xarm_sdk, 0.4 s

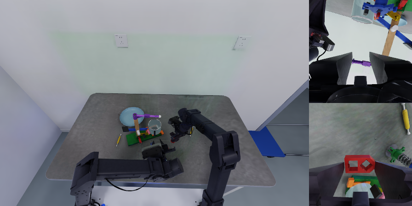R 340 -162 98, -8 35 -93, -64 70 32, 51. L 266 -48 202, 96 13 -24, -18 96 -22, 31. Camera -75 -39 849, 70 1 -71, 2 -100 0
right.set_servo_cartesian([340.3, -161.8, 97.9, 161.2, 10.0, -140.5])
right.set_gripper_position(490)
left.set_servo_cartesian([265.9, -47.8, 202.1, -137.6, 71.0, -128.4])
left.set_gripper_position(298)

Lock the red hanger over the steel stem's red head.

right.set_servo_cartesian([344.9, -139.5, 125.2, 143.5, 12.5, -152.1])
right.set_gripper_position(85)
left.set_servo_cartesian([266.0, -47.9, 202.0, -137.6, 71.0, -128.4])
left.set_gripper_position(305)
